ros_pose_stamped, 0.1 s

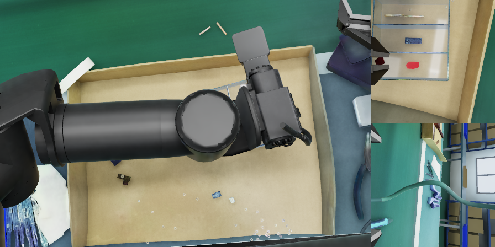R 464 -217 122, 95 16 -27, 17 -99 0, 107. L 263 -29 56, 0 0 -100, 16 -99 0, 11. Camera 152 -16 854, 16 17 -97, -9 -98 -18
right_pose: {position: {x: 0.4644, y: -0.2167, z: 0.1219}, orientation: {x: -0.795, y: -0.065, z: -0.600, w: 0.051}}
right_gripper: {position: 0.1066}
left_pose: {position: {x: 0.2630, y: -0.0293, z: 0.0558}, orientation: {x: 0.997, y: 0.080, z: 0.002, w: 0.001}}
left_gripper: {position: 0.0105}

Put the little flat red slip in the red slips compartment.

left_pose: {position: {x: 0.2644, y: -0.0368, z: 0.0539}, orientation: {x: 0.998, y: 0.069, z: 0.003, w: 0.002}}
left_gripper: {position: 0.0060}
